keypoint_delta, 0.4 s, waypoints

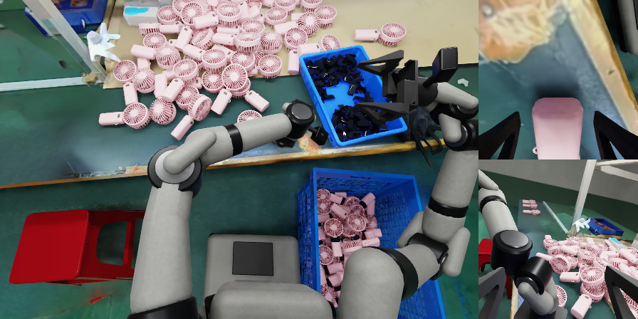R 251 368 316, -99 -5 13, 14 -21 97, 88. L 140 647 343, -7 100 3, -44 0 -90, 64. Camera 678, -1 93 38, 100 2 0

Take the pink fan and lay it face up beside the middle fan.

R500500500499501496501499504 L500431494489500476511500523
